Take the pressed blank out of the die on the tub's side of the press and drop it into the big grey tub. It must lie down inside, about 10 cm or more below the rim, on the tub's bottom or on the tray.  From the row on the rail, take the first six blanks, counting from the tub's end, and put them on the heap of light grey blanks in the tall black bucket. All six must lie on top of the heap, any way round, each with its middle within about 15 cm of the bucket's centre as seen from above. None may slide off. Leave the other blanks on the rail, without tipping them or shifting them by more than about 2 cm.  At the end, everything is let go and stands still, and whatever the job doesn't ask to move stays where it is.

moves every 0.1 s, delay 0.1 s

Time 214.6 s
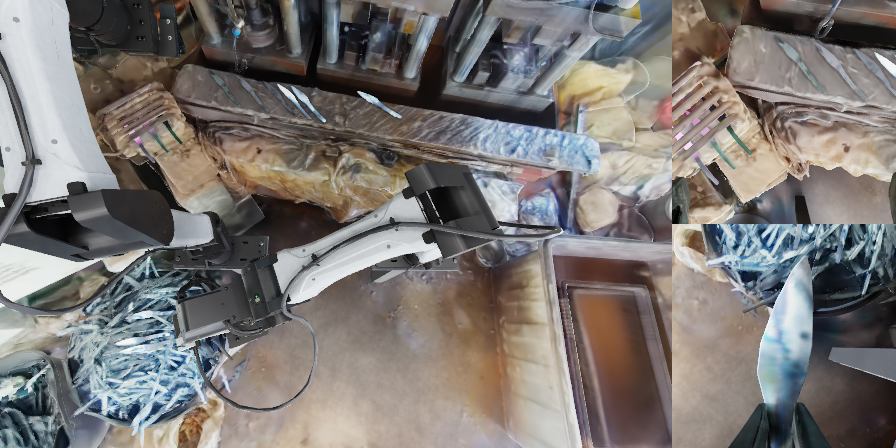C573 R451653245456587480464503593014 L432597356498587550600501502098

R412519485500508512490
R414525488500508512490
R419533491500508511490
R421538494499509511490
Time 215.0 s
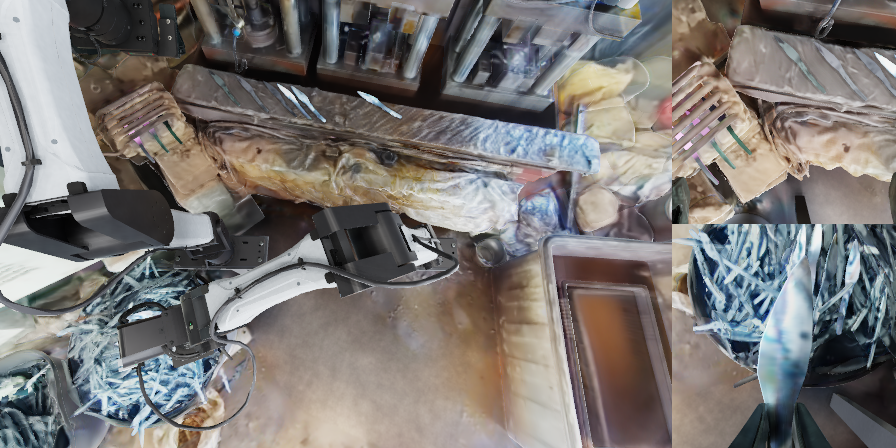C573 R426664237450584480467502594014 L432597356498587550600501502098

R428543497499509511490
R435547499500509511490
R448546501500508510490
R457543501500507509490
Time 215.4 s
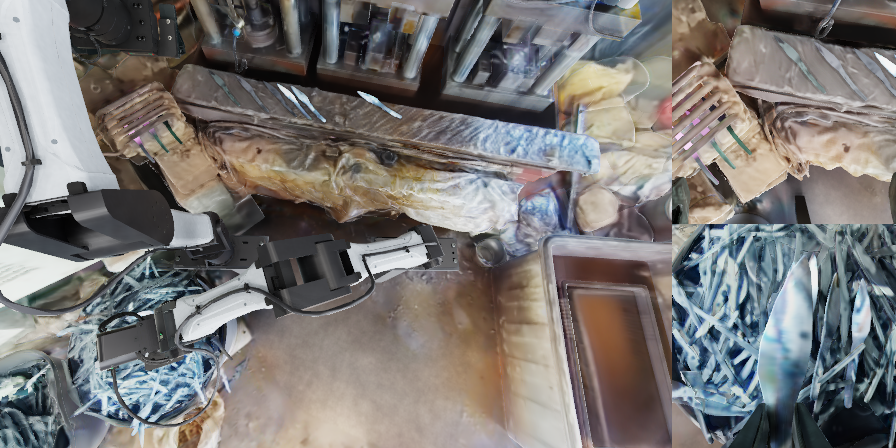C573 R408683234445582481471502596014 L432597356498587550600501502098

R468535503500506508490
R473527503501505508490
R479519504501505508490
R481513504501505508490
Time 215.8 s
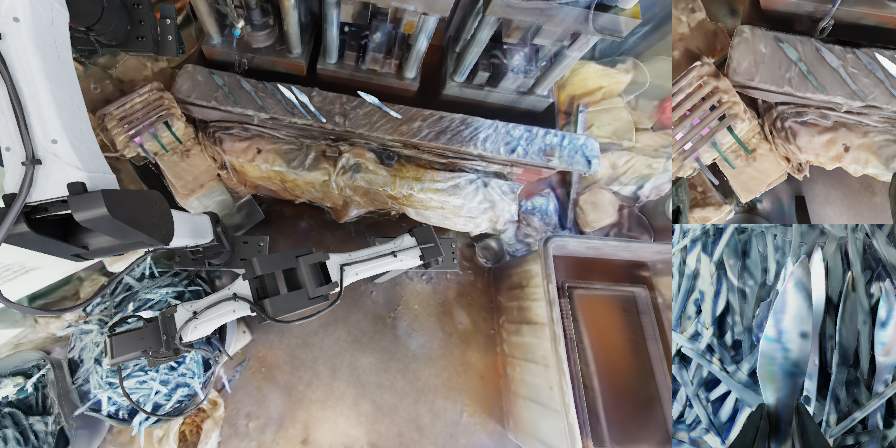C573 R403696234444581482472502596014 L432597356498587550600501502098

R484508505501505507490
R484505505501505507490
R486502505501505506490
R487500505501505506490
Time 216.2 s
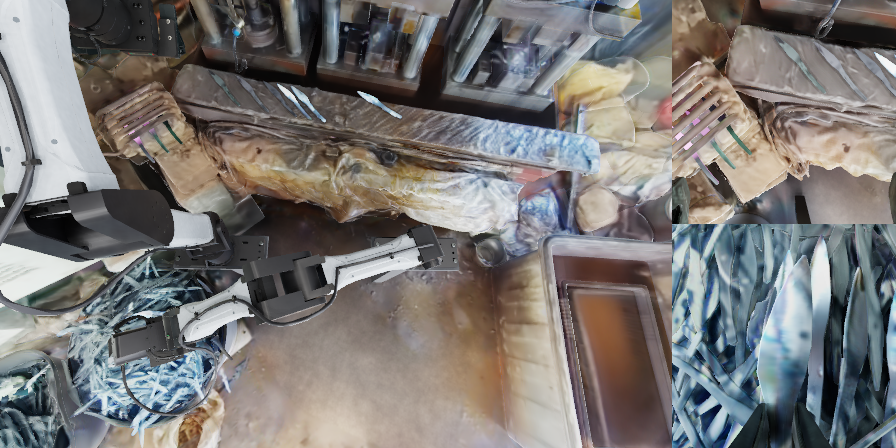C573 R401699233443580481472502596014 L432597356498587550600501502098

R489499506501505506490
R489498506501505505490
R490499506501504505490
R491499506502504505490
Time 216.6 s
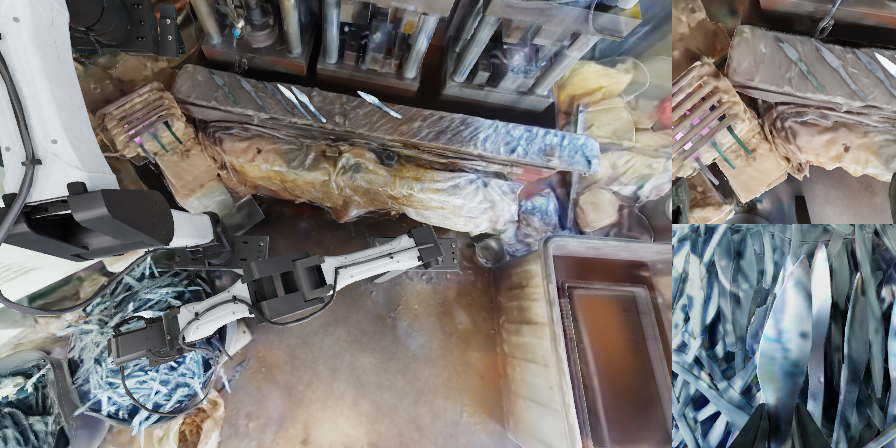C573 R401699233442580481472502596014 L432597356498587550600501502098

R491500506502504504490
R492500506501504504490
R495500504501503503490
R497499503
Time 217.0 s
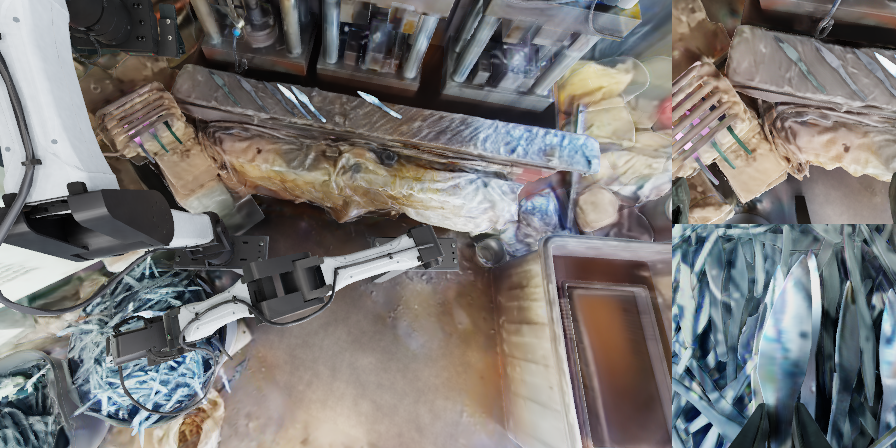C573 R399699234439578484475501597014 L432597356498587550600501502098

R499499501
hold
R502502500
R503502500
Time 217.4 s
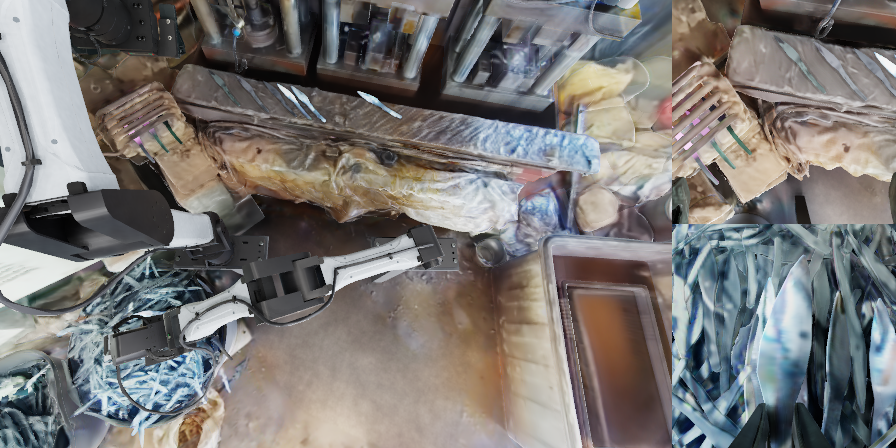C573 R398699235438577485476500597014 L432597356498587550600501502098

R503502500
R502502500
hold
R500498499
R500498499
R499497499
R500498499500500500514
R500498499500500500513
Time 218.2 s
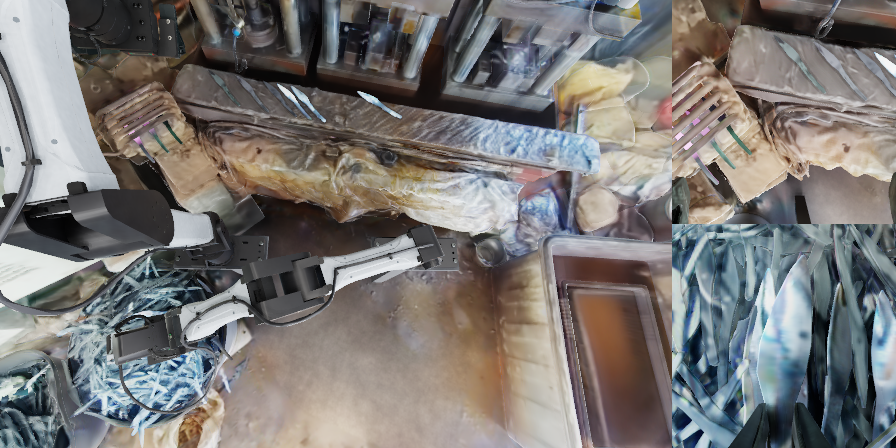C573 R398700235438577485476500597015 L432597356498587550600501502098

R500498499500500500511
R500498500
R500498500
R499498500
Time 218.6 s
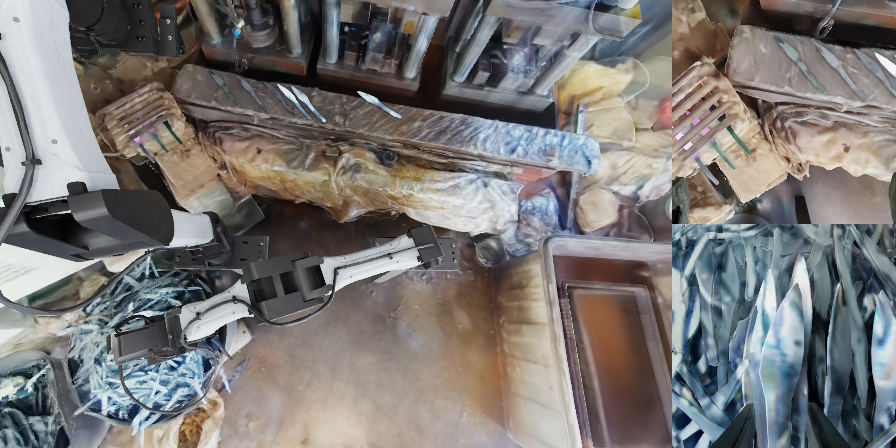C573 R398700235438577485476500597026 L432597356498587550600501502098

R500493500
R501488500
R504474501
R507460502
R515440503500499500509
R518423502499499501509
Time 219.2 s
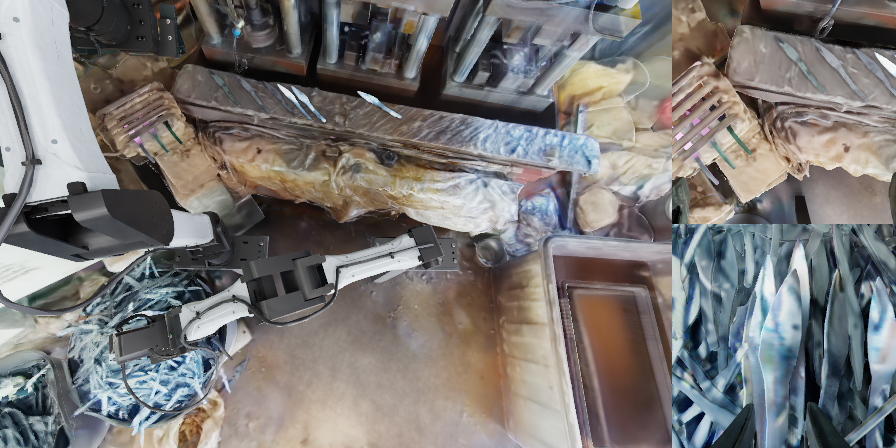C573 R402696236441579486476499597030 L432597356498587550600501502098

R532416504499498500505
R542419505500497499500
R558430508501496496500
R566440508501495495500
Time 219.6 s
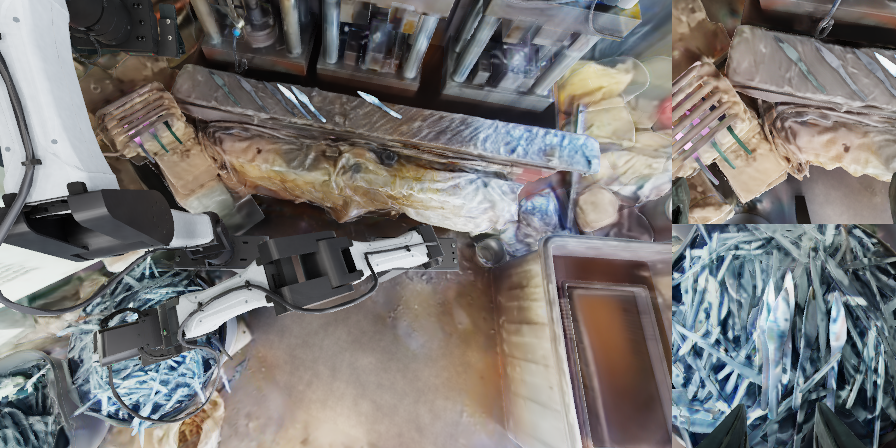C573 R413670240441579486476499597034 L432597356498587550600501502098

R576451509502494493500
R580458509502493493500
R583466511502493494500
R585472513501493494500
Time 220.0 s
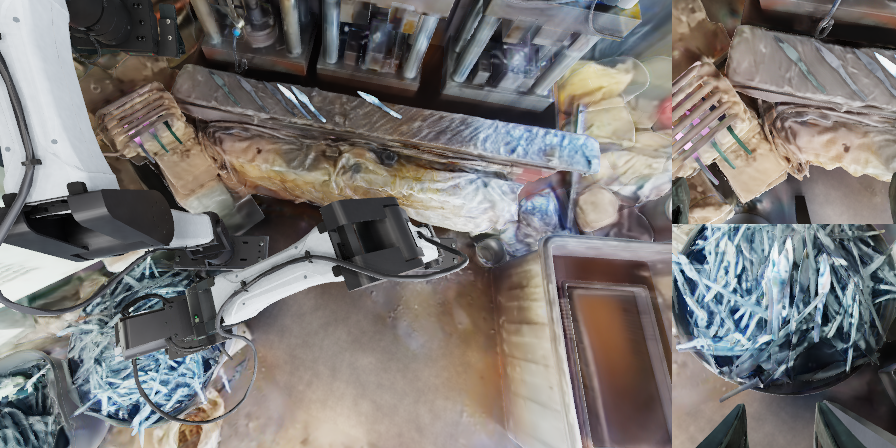C573 R437654245446583485473499596034 L432597356498587550600501502098

R585481518501494494500
R583487521501495494500
R573491533501499494500
R564494544501504494500
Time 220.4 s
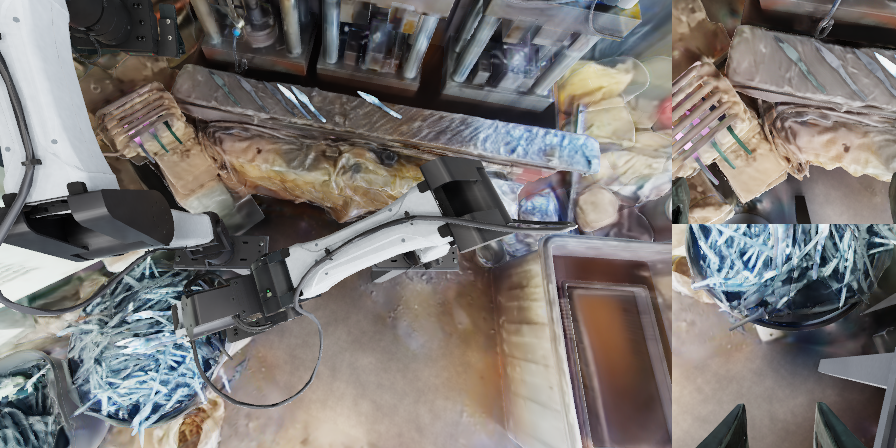C573 R463648252450585484470500595034 L432597356498587550600501502098

R552493559501511494500
R546493570501517494500
R548494573501521494500
R553497571501522494500
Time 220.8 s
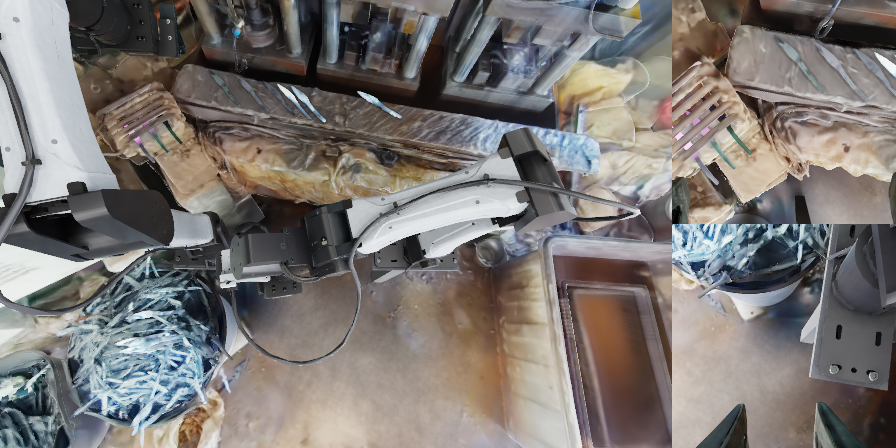C573 R475643275448585494489500599034 L432597356498587550600501502098

R558501567500522493500
R558503564500522492500
R550505563499520491500
R542506562499517490500
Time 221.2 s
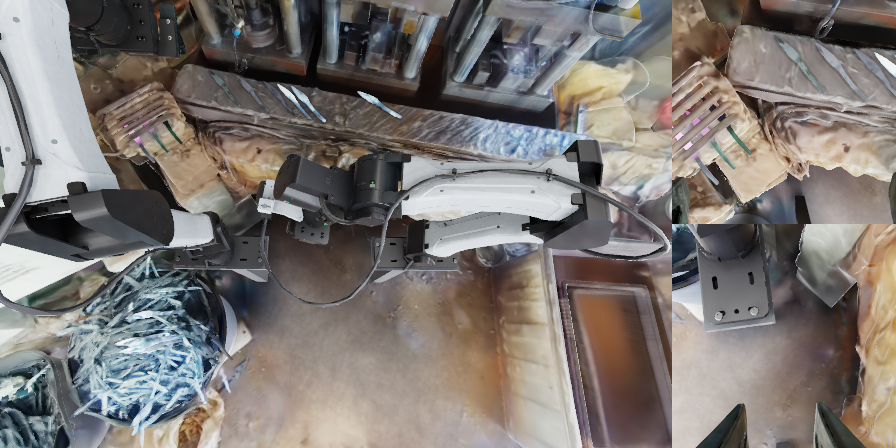C573 R490640301451586511520499598034 L432597356498587550600501502098

R532506565498512490500
R524503568498508492500
R522499571497505495500
R524498571498503497500
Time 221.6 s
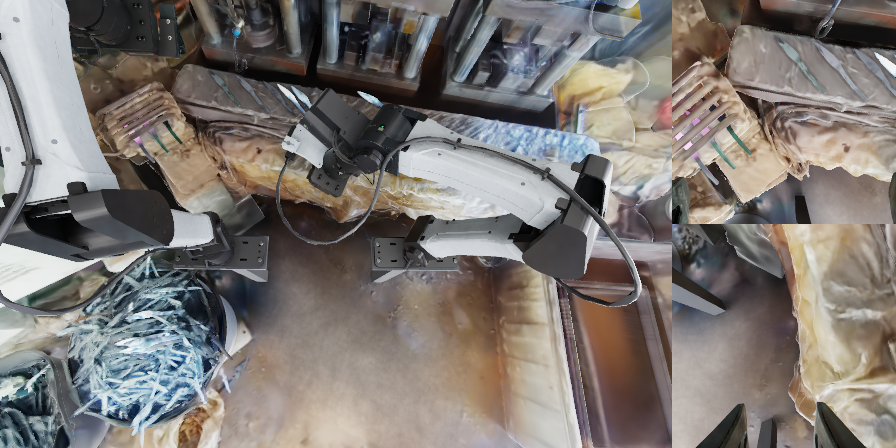C573 R500641327463591520542498591034 L432597356498587550600501502098

R532499567498502499500
R537501563498501500500
R545502558497501501500
R548503554498501501500
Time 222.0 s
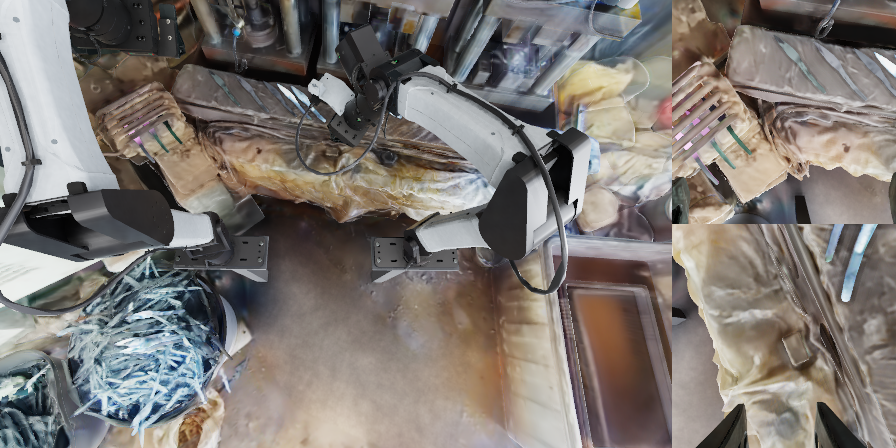C573 R514642353467592523554498584034 L432597356498587550600501502098

R553504548498501502500
R557505543499500503500
R555506534499500504500
R551506527499499504500
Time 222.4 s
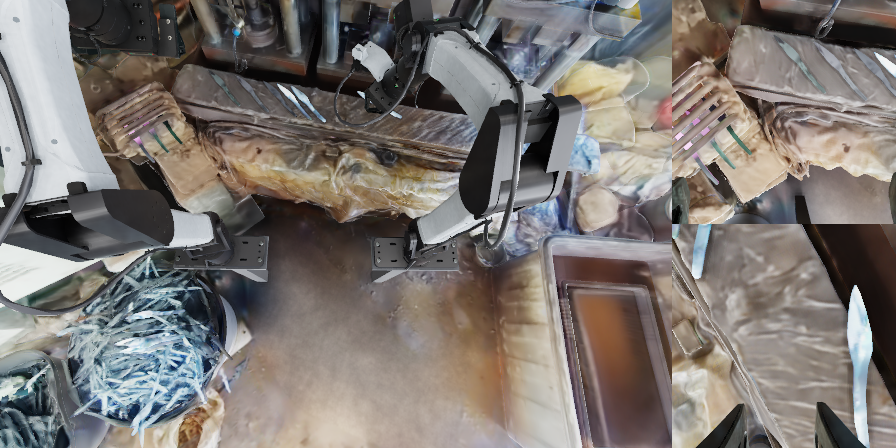C573 R536643372470591527563498577034 L432597356498587550600501502098

R534505515499497504500
R520503508499496504500
R505502500499495504500
R497501497498495504500
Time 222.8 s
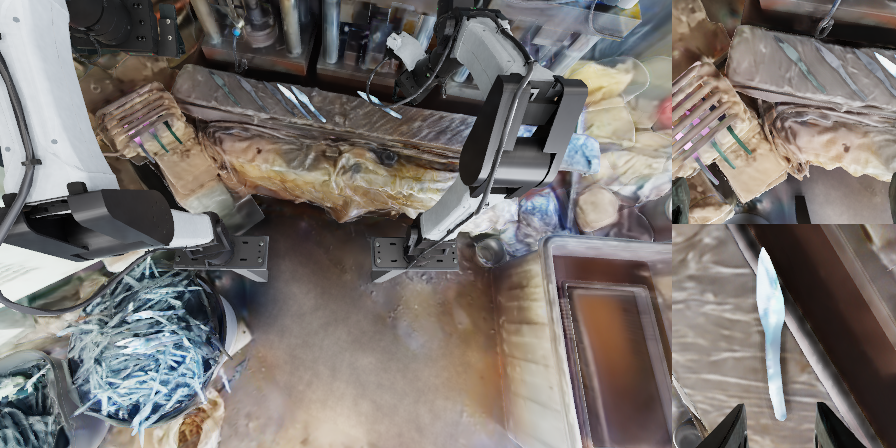C573 R547644378470591529565497576034 L432597356498587550600501502098

R494501496498495504500
R494501496498496503500
R494502495497497503500
R494502495497497503500
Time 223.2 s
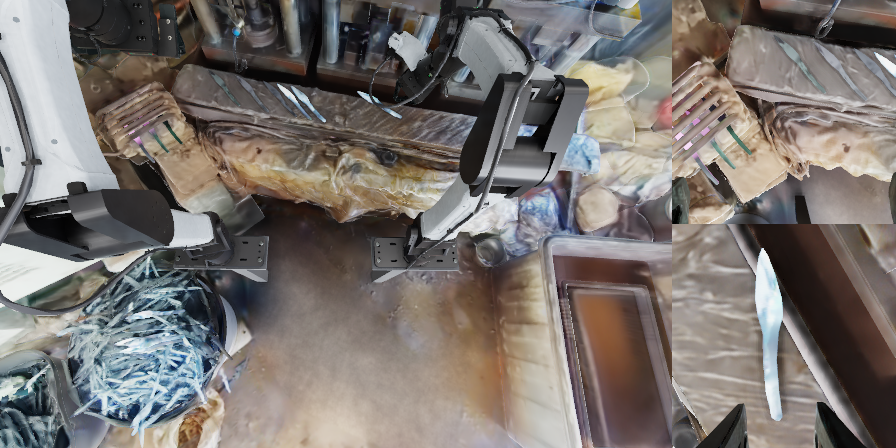C573 R547644378469590529564497577034 L432597356498587550600501502098

R496501496497498503500
R497501497498499502500
R498500498
hold
